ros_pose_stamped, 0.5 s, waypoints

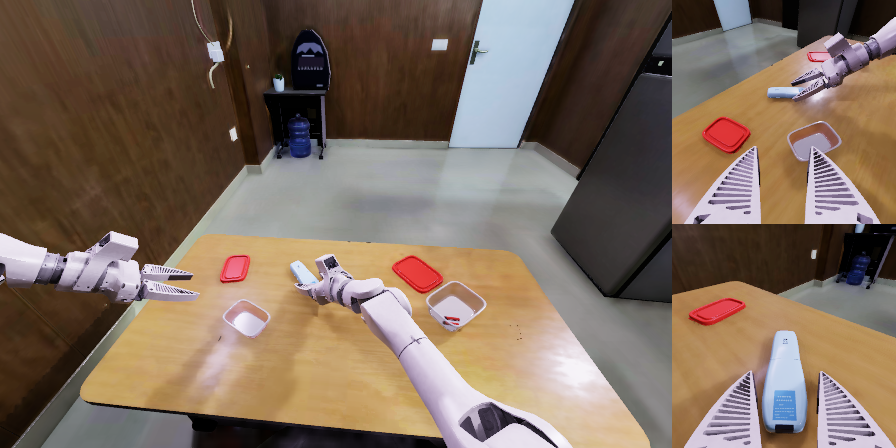R 650 122 18, 67 50 -55, 60 -80 1, 81. L 503 406 154, 43 -61 -67, -82 -57 -1, 67. Base. Camera 43 24 680, 81 2 -58, 2 -100 -1
right_pose: {position: {x: 0.6495, y: 0.1217, z: 0.0182}, orientation: {x: -0.834, y: -0.283, z: -0.450, w: 0.147}}
right_gripper: {position: 0.0811}
left_pose: {position: {x: 0.5030, y: 0.4063, z: 0.1545}, orientation: {x: 0.808, y: -0.424, z: 0.364, w: 0.187}}
left_gripper: {position: 0.0670}
base: {forward: 0.0000, left: 0.0000, turn_left: 0.000}

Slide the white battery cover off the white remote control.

right_pose: {position: {x: 0.6502, y: 0.1235, z: 0.0198}, orientation: {x: -0.833, y: -0.281, z: -0.451, w: 0.150}}
right_gripper: {position: 0.0121}
left_pose: {position: {x: 0.5032, y: 0.4062, z: 0.1548}, orientation: {x: 0.808, y: -0.424, z: 0.363, w: 0.186}}
left_gripper: {position: 0.0688}
base: {forward: 0.0000, left: 0.0001, turn_left: 0.000}
